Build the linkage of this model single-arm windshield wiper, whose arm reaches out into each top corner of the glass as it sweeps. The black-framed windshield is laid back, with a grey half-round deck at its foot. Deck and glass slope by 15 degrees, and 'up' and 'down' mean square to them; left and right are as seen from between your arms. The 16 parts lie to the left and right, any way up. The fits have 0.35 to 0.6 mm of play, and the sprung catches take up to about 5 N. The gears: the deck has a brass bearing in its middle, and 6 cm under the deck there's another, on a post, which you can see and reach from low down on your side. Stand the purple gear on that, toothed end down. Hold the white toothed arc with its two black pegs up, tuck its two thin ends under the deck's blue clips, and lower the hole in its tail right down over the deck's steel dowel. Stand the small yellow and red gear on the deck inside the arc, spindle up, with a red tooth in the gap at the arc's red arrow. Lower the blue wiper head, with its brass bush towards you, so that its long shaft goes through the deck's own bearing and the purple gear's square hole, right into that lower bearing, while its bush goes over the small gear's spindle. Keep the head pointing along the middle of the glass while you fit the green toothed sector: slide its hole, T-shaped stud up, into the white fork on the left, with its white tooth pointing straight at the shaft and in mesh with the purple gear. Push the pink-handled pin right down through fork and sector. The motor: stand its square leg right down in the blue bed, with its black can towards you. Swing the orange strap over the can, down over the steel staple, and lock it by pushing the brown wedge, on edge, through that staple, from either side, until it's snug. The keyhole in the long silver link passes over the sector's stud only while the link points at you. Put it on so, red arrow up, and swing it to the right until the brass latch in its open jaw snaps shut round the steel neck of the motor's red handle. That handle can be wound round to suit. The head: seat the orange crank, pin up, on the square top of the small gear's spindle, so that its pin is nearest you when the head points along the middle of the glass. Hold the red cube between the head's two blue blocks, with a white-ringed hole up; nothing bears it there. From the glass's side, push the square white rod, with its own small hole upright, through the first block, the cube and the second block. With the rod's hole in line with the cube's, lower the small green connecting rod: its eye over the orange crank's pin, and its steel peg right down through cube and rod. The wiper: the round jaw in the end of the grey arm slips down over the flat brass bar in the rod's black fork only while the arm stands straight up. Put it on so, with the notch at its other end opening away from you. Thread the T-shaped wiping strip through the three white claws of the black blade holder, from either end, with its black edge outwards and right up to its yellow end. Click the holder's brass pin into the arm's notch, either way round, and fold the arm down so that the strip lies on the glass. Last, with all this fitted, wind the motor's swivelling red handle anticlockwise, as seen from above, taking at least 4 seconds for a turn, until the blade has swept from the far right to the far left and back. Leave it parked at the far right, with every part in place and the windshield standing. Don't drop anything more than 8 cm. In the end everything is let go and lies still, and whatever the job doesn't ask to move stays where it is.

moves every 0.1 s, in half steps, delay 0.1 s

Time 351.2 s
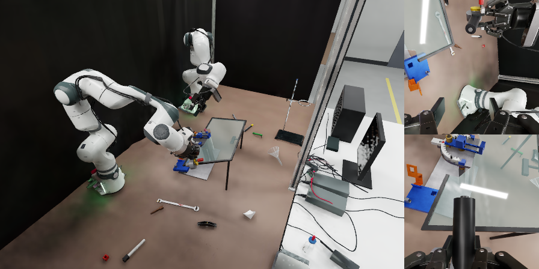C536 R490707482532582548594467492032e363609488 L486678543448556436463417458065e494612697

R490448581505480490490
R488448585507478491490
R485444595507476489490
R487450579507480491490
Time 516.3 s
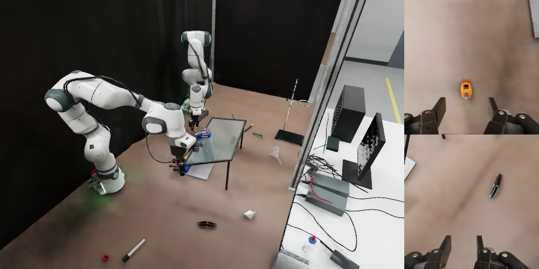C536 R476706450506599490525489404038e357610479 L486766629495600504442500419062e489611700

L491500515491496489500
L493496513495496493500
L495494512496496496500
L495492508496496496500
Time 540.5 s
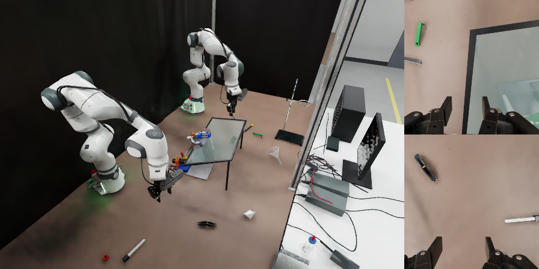C536 R456722424502600493432496427062e356610479 L555710594509600499455503411045e500611700

R482532456496536502500 L566496568502498504500
R486528461496528502500 L553496559
R484528460496530502500 L553496559502498504500
R484528458496532500500 L557496557501500506500
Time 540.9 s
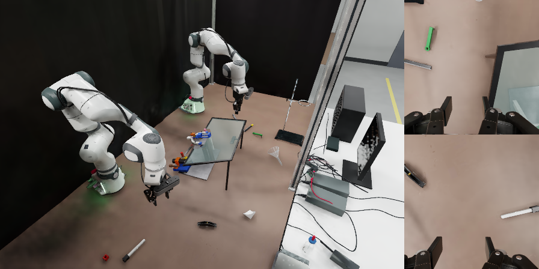C536 R453725420501600493422496437062e357610479 L565710601507600500455503411045e502611701

R480530456496536500500 L567496558501500506500
R484528460496528502500 L556496549
R481530462496530502500 L560496546502498504500
R481530462498532502500 L564500544501498506500
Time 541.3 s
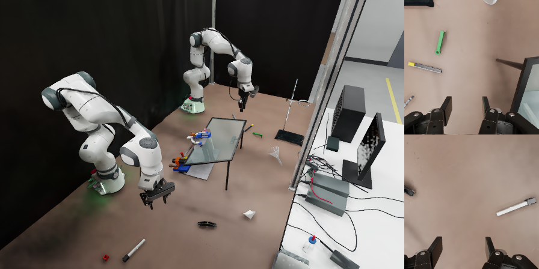C536 R450727416500600493414497449062e358610479 L575710608505600500455502411045e504611702

R478532458498536502500 L574502547503498506500
R483528462498530502500 L563504536501498506500
R481530464498530500500 L567506536503498506500
R481530464498534500500 L569506536503500506500
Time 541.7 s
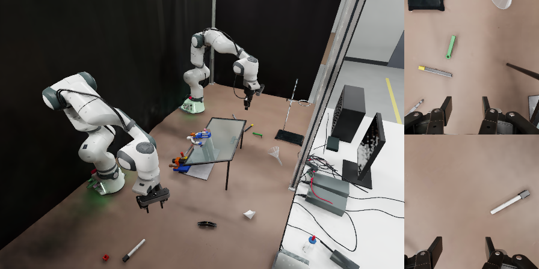C536 R446730412499600493408497462062e359610478 L585710614502600501455502411045e506612702

R477534464498538500500 L578506543503500506500
R483530468498530500500 L565504534
R483530468498530500500 L567504536
R483532468500532500500 L571504539501498506500
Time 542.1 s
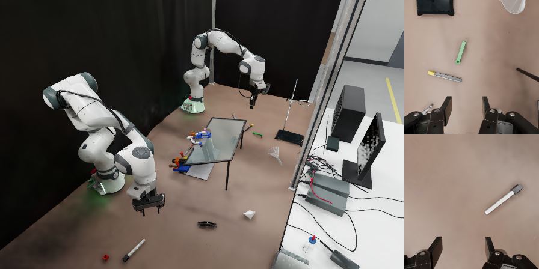C536 R442733409499600493403497476062e360610478 L595711620500600502454502411045e511614700

R479534468500538500500 L578504543503498506500
R483530470500532500500 L565502536503498506500
R477536468500538500500 L542502522
R471544465500546498500 L519502508
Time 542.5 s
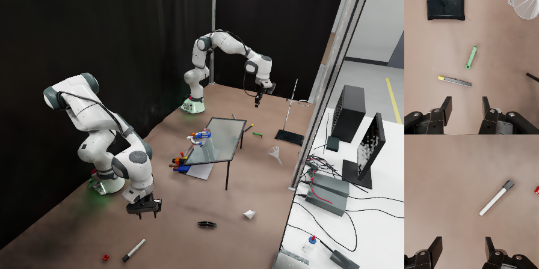C536 R439736406498600493401498490062e361610477 L605711626497600503455502411045e515615698

R465552461502554498500 L504500502
R461556460502558498500
R461558460502560500500 L498498504
R463560462500562500500 L498498504
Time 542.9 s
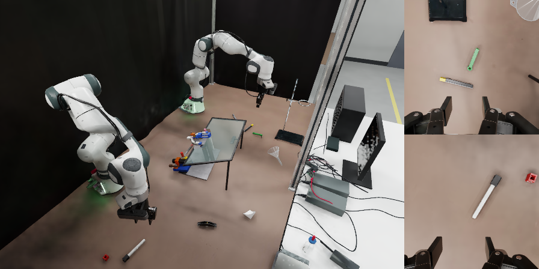C536 R433741402499600495401499515062e364610476 L607712626497600504455502411045e517616697

R467562467500562500500 L500498504
R469564469500560500500 L500498504
R473572471500554500500
R478574472500544500500
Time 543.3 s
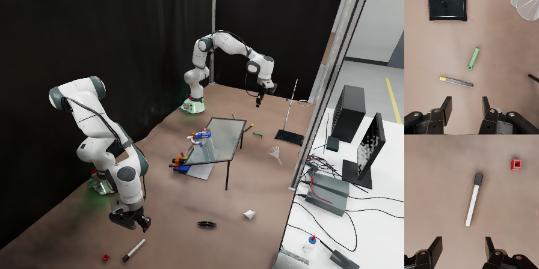C536 R428749399499600497409500542062e370611474 L607711626496600504455502411045e517616697

R480570474498536502500
R486556477498526504500
R492548479498518504500
R496540482498512502500
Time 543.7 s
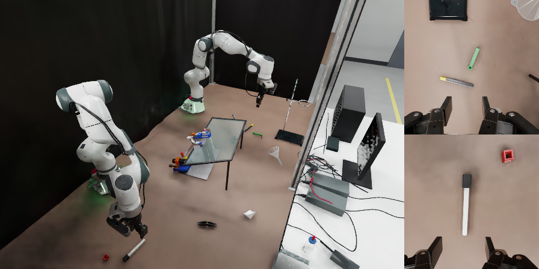C536 R425757398499600498417500556062e377612471 L607711626496600504455502411045e517616697

R500536482498506502500
R502534482
R500532482
R500532482
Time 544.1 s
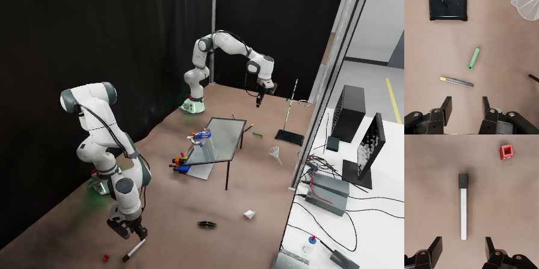C536 R425761398499600499419500559062e382614470 L607711626496600504455502411045e517616697

R500530482
R500530482
R500524480
R500518480
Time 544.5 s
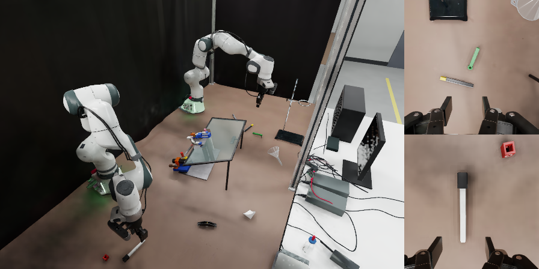C536 R425764398499600499419500559062e385615469 L607711626496600504455502411045e517616697

R500512480
R502510480
R502508480
R502508480
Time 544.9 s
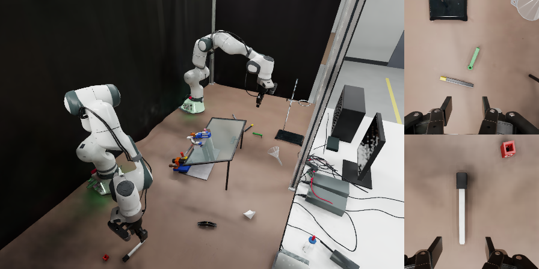C536 R424765398498600499419500559062e386615469 L607711626496600504455502411045e517616697

R502510482
R501508488
R501506492
R502504498
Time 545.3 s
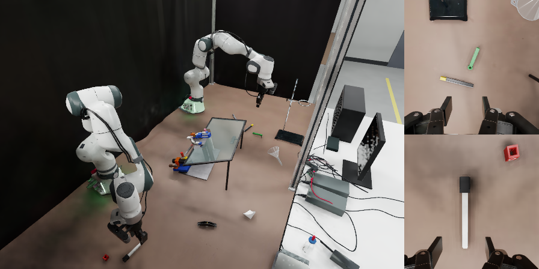C536 R425766396498600498419500559062e388616468 L607711626496600504455502411045e517616697

hold
hold
R500496502
R500496502
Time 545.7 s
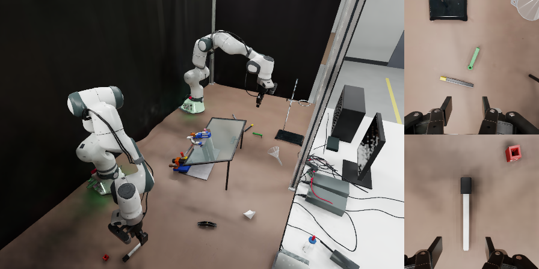C536 R425767395497600497419499559062e389616468 L607711626497600504455502411045e517616697

R500496502
R500496502
R500496502
R500496502
R500496502
R500496502
R500496502
R500496502
R500496502
R500496504
R498498504
R498500504
R496500504
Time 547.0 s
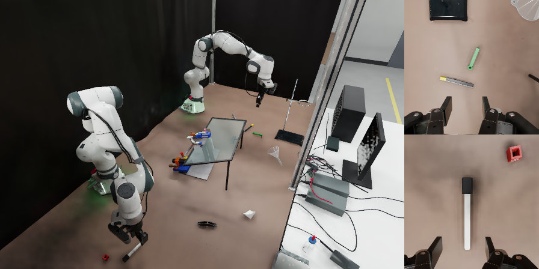C536 R425766395498600497419500559062e388616468 L607711626497600504455502411045e517616697

R495502506
R496502504
R498500504
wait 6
R498518502
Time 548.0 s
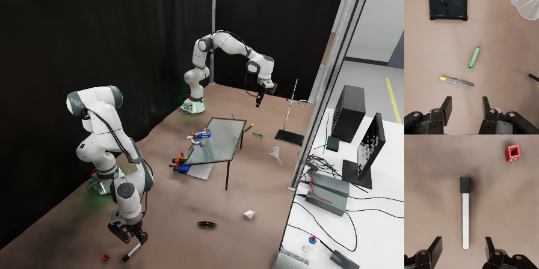C536 R425766395498600498419500559062e388616468 L606711626496600504455502411045e517616697

R498532502
R498536500
R498544496
R499546490
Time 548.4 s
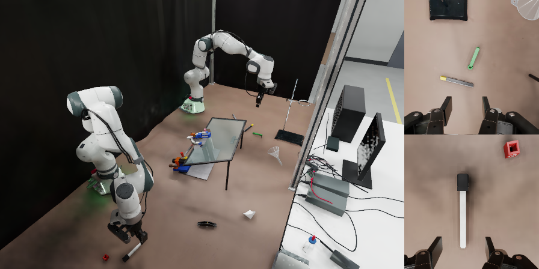C536 R424768397499600499419500559062e388616468 L606711626496600504455502411045e517616697

R499548488496502504500
R499542488
R501540488
R503538488
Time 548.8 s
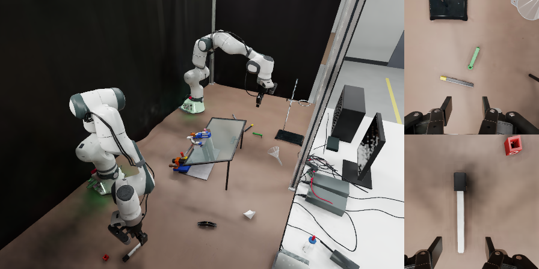C536 R424771397499600499419500559062e391618466 L606711626496600504455502411045e517616697

R503532486
R503534486
R503536484
R505534484
